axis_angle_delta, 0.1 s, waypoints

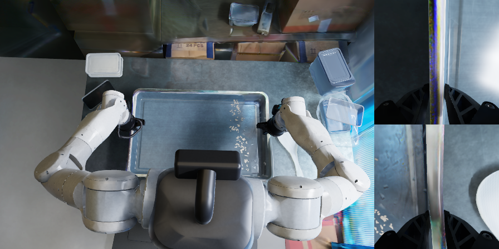R 327 -296 51, -4 18 -98, 0 -98 -18, 16. L 325 267 51, -4 -17 -98, 0 -99 17, 17. Camera -45 41 1361, 30 0 -96, 3 -100 1

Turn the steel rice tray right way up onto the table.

right position: 0.3 0.0 -1.0; rotation: 0.12 -0.93 0.36 0.5; gripper: 0.0
left position: 0.2 0.1 -1.0; rotation: -0.05 -1.00 -0.02 0.4; gripper: 0.0
